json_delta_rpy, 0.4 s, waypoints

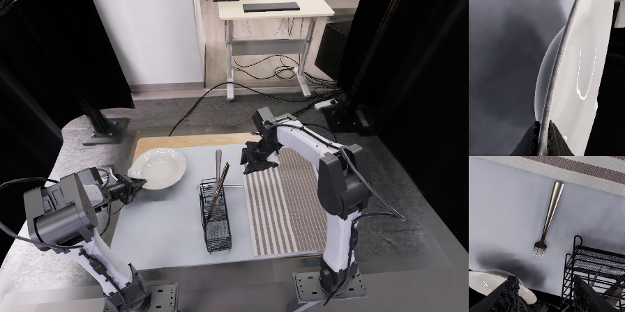R 373 -60 133, 6 48 -87, -97 -19 -17, 40. L 391 327 58, 65 -55 -52, 37 -37 86, 7. Camera -125 11 815, 63 -4 -78, -8 -100 -1

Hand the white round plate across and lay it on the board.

{"right": {"position": {"x": 4.9, "y": 8.4, "z": -38.4}, "rotation": {"roll": -2.8, "pitch": 7.8, "yaw": -3.9}, "grip": 0.46}, "left": {"position": {"x": -8.6, "y": -9.3, "z": -22.3}, "rotation": {"roll": -4.0, "pitch": 0.2, "yaw": -3.4}, "grip": 0.00}}
